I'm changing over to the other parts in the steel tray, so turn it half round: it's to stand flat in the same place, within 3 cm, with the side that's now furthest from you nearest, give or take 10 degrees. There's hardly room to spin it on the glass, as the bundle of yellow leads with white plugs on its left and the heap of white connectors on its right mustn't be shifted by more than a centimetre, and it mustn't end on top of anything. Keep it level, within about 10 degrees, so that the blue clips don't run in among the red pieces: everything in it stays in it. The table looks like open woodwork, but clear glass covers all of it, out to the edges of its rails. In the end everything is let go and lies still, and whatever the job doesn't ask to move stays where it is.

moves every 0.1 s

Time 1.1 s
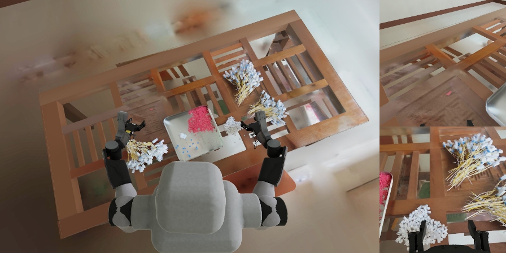C571 R577798356476561575596502529070e568756230 L420796355523558578597497474071e432755227

R493501495497495499460 L504499498499504500461
R485503489495490497460 L507498496498508501461
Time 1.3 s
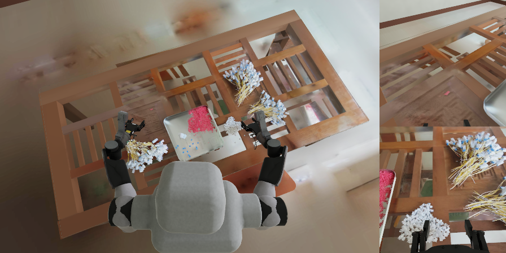C571 R576798355475563574595502531059e569756230 L421796354524558578596497472060e432755227

R477503484493486495461 L510497494498512502472
R472505480492484495480 L512497493497514502491
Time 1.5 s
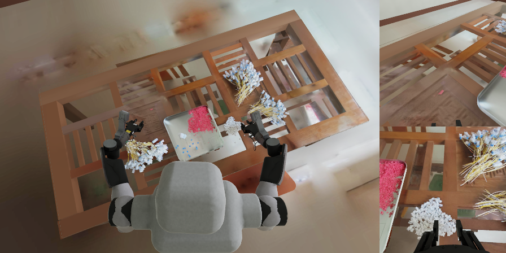C571 R570799351468568566591501542025e573755229 L424795353532560574593497462033e427754227

R470504479493483494492 L513497492497515503500
R471506478493483493500 L513497492497514503500
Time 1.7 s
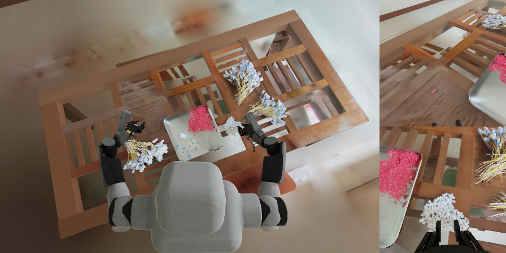C571 R564800347464573559585500553020e577753229 L426794351538562569588498453032e423753228

R470506478493483492500 L513497492498514503500
R470506478493483492500 L513497493498515503500
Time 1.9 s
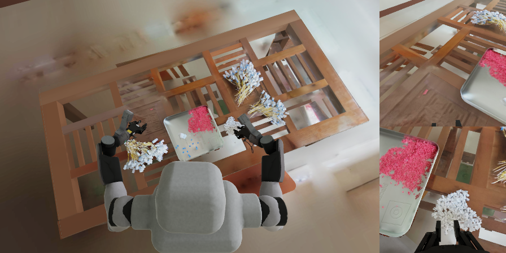C571 R560801344462576552580498560020e580752229 L429794350542563565584499446032e420752228

R469505478494483492500 L513497493498515503500
R470505479495483492500 L513497493498514503500
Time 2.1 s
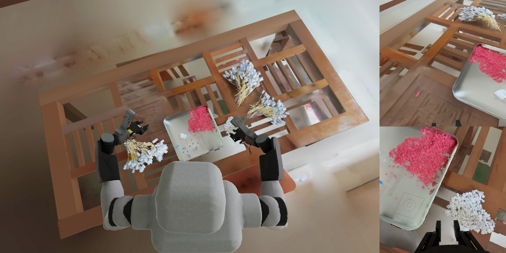C571 R552803338461582542570497571020e584751230 L432793348549565558577499436032e415750230

R469505480496482492500 L513498492498514503500
R470505480496482491500 L513498492498515504500
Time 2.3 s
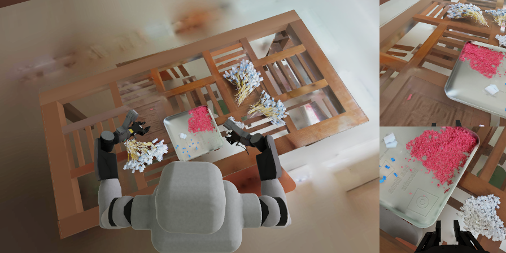C571 R548804335461584536563496578020e587750232 L434793346552566553572499430032e412749231

R470505480497483491500 L513498492499515504500e474486510
R470505480497483491500 L513498493499515504500e473484510
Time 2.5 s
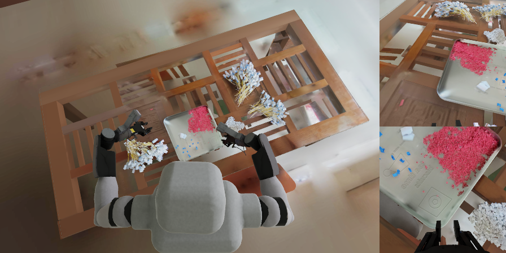C571 R540806329463589528550494586020e590749235 L438792344557569545562501421032e407746233

R470506479498483491500e517491522 L512501491498515505500
R470506481499482490500e516490525 L513499492499515504500
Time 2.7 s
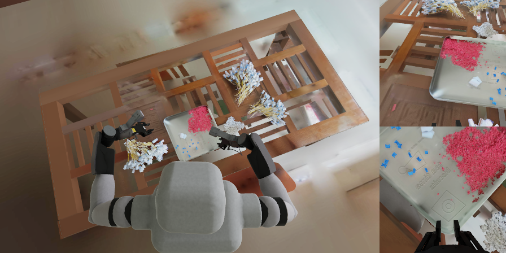C571 R535807326465591523543494590020e592747238 L440792343559570540555501417032e404744235

R473508481500482489500 L513499493500514503500
R471507482500482490500 L513499493500514504500e478482514
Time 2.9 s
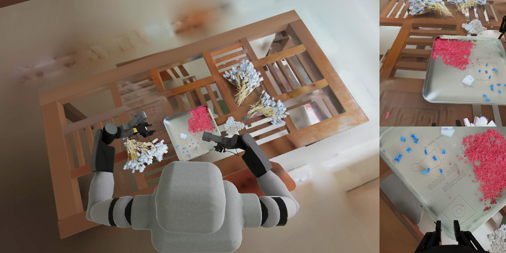C571 R529809321471594518527491596020e594746244 L444792341562572533545502411032e401742238

R474507483500483491500 L513500492499515504500e475479516
R477507486501483491500e503493530 L511502491499515505500
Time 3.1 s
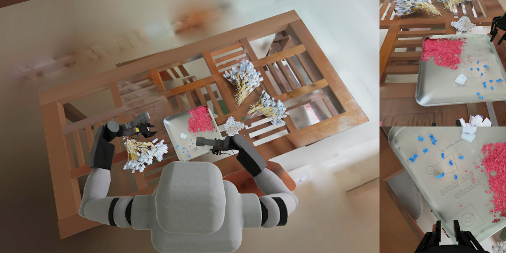C571 R524811318475596514515489598020e593746248 L446792339563574526535503406032e396738241

R481507489502483491500e504491532 L512501492500514504500
R487507493503483491500 L513500493501514504500e488486516
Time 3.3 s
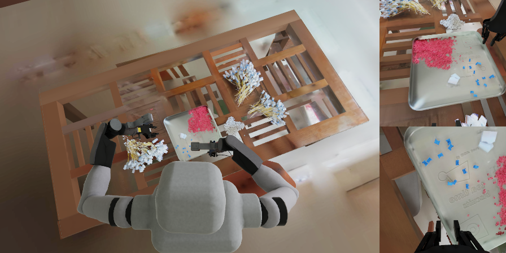C571 R520812315479597513502487599020e594744254 L449792337563575519525504403032e395737244

R493504497502489494500 L507500496500509503500e486484513
R492504496501490494500 L505502496500509503500
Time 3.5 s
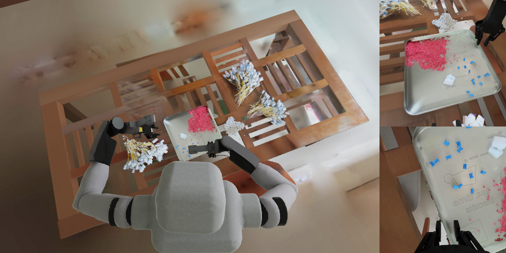C571 R519813314483598513494486599020e594743257 L451792336563576515519504402032e393734247

R493505496502488493500e500491524 L507502495501510503500
R492504496502489495500e502490523 L507501496501509502500e492488512
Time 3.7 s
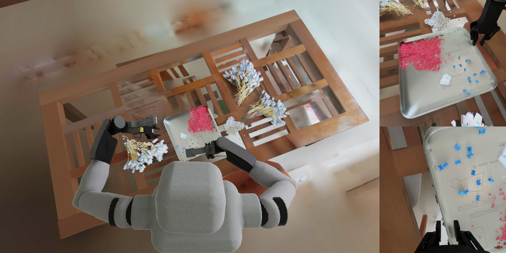C571 R517814313486598512485486598020e593742261 L452792335563577512512505401032e392733249

R498503501503490495500 L507500497500508502500e490485514
R498504500503490495500 L503502497500509503500
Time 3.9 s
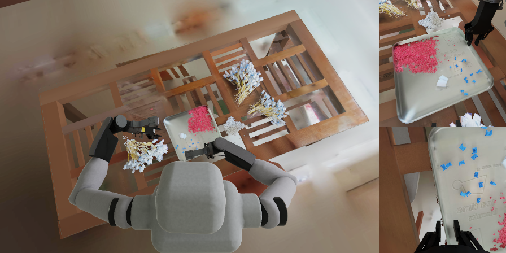C571 R517815313488598513478484596020e593741264 L453792334562578508506505400032e390730252

R496505498503489494500 L506501497501510502500
R496503498502493497500e500491517 L503501498501506502500
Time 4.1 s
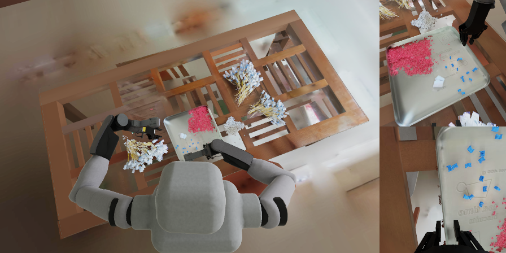C571 R516816312490599514471484594020e593740267 L454793334561579505500506400032e390729254

R497503499502494498500e501490517 L505500498501505501500e494488509
R502505504503492496500 L506501497500506501500e493486512
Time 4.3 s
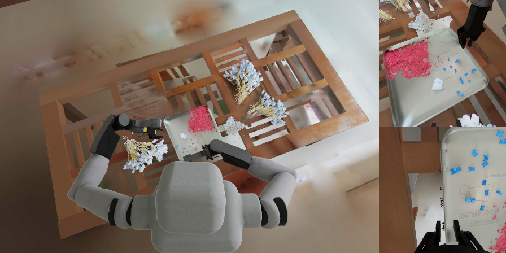C571 R515817312492599515467483593020e593738269 L456793333562579503496506400032e390728255

R500505502502493496500 L502501498500505502500
R500502501501497498500
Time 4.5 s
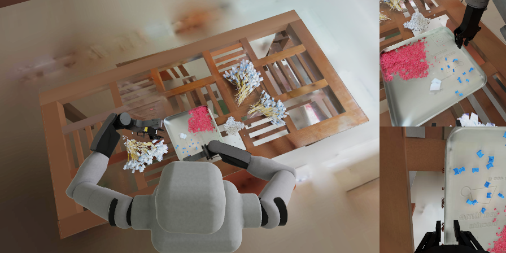C571 R515818312493599516463483591020e592738271 L456793333561579501494506400032e389726257

hold
hold
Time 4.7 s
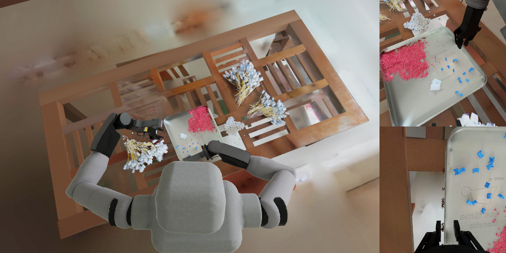C571 R515818312493598516463483591020e592738271 L456793333561579501494506400032e389726257

hold
R501502500
R502505500501500500500
R502507500
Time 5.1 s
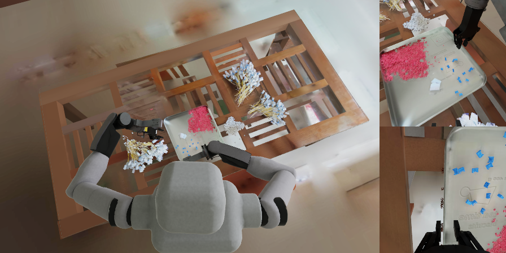C571 R515818312493598517463482591020e592738271 L456793333561579501493506400032e389726257

R502509499e500497504
R501508499e500496506
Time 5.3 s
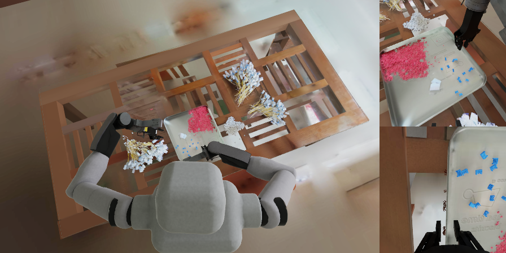C571 R515820312493598516462482591020e592738271 L456793333561579501493506400032e389726257

R502506502
R501505502
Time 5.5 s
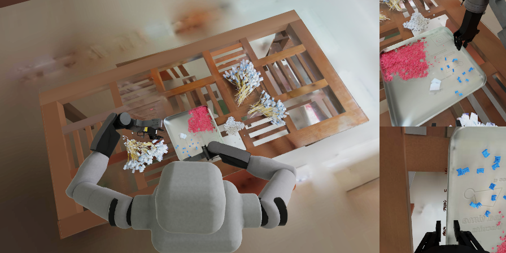C571 R516821312493598517463482591020e592737272 L456793333561579501493506400032e389726257

R500503500
hold
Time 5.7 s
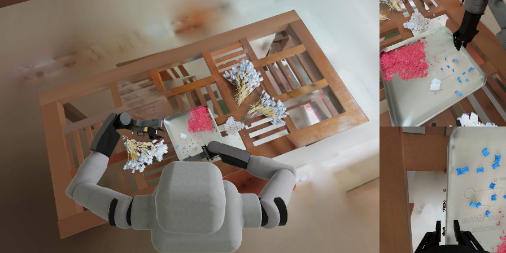C571 R516821313493598517463482591020e592737272 L456793333561579501493506400032e389726257

hold
hold
R499501499500500500480
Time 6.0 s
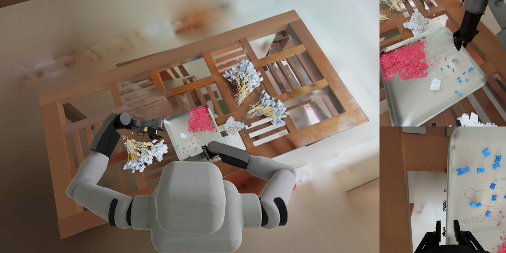C571 R516822312493598517463482591016e592737272 L456793333561579501493506400032e389726257

R500501500500500500480
R500501500500500500489
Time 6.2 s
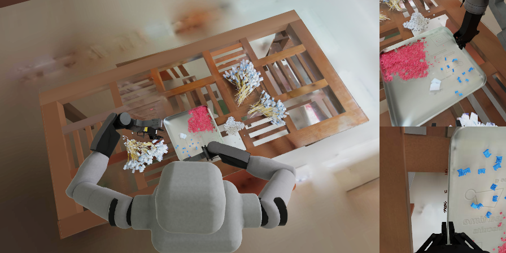C571 R516822312493598517462482591003e592737272 L456793333561579501493506400032e389726257

hold
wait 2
R500494500
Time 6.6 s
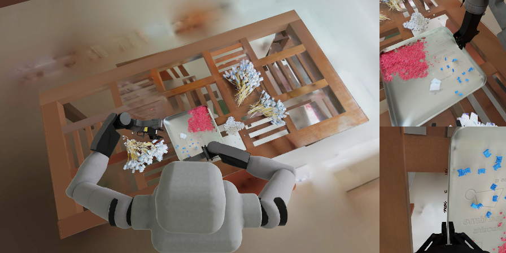C571 R516822312493598517462482591003e592737272 L456793333561580501493506400032e389726257

R500487500
R500479501
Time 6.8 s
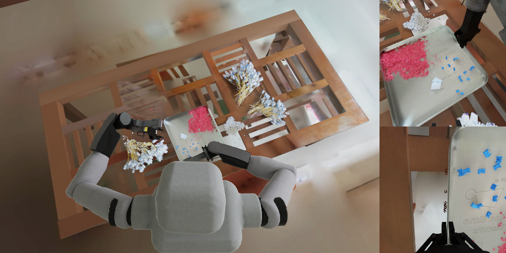C571 R516819311494599516463483591003e593737272 L456793333561580501493506400032e389726257

R499474504
R499477504e505486513
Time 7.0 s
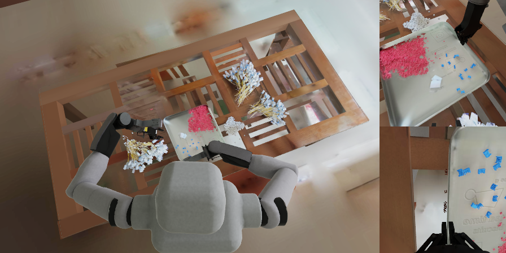C571 R516815311494599515463483591003e594735274 L456793333561580501493506400032e389726257

R498481504e504486514
R500488505
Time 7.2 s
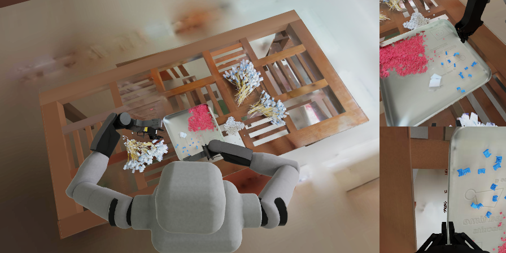C571 R516813311494599516463483591003e595732276 L456793333561580501493506400032e389726257

R499494504
R499497501
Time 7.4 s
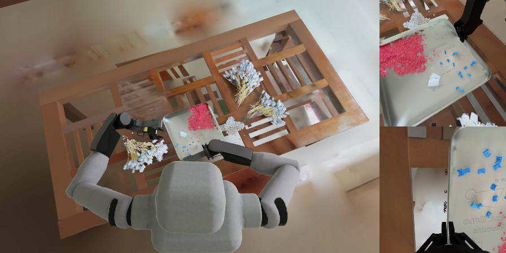C571 R516812312494598516463482591003e595732276 L456793333561580501493506400032e389726257

R499498501
R499498501
R499497501
R499498501
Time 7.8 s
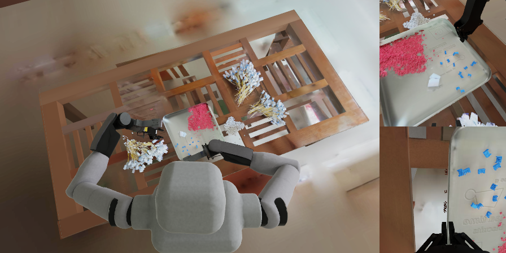C571 R516812312493598517462482591003e595732276 L456793333561580501493506400032e389726257

hold
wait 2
R505500503500496500498 L502501498501505501500
